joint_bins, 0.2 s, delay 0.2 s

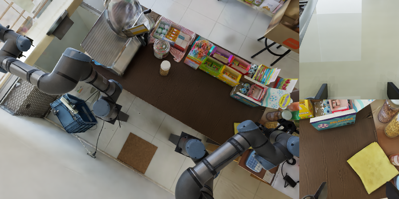R joints -120 -62 -115 -78 94 -13, 251 -619 333, 25 -8 -96, -29 -96 0, 87. L joints -3 -104 -88 -70 89 6, 166 955 247, 2 14 -99, 99 -15 0, 88. Camera 12 -10 1330, 15 6 -99, 39 -92 0

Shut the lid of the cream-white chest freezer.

128 128 128 128 128 128 255 129 130 104 150 128 129 255
